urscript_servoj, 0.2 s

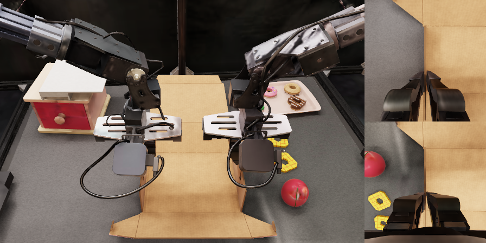R joints -7 13 18 -1 59 -93, 54 -88 70, 0 -1 -100, 7 100 -1, 3. L joints 9 10 19 2 61 103, 68 102 69, 0 2 -100, -7 -100 -2, 2. Camera -314 55 530, 73 -6 -69, -8 -100 0
servoj([-0.1286, 0.2281, 0.3099, -0.0134, 1.0273, -1.6253]) # right
rq_move(245) # right
servoj([0.1526, 0.1821, 0.3391, 0.0320, 1.0671, 1.7974]) # left
rq_move(245) # left

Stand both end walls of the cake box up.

servoj([-0.0781, 0.1898, 0.3581, -0.0125, 1.0180, -1.5978]) # right
rq_move(255) # right
servoj([0.0868, 0.1862, 0.3226, 0.0312, 1.0727, 1.7165]) # left
rq_move(255) # left
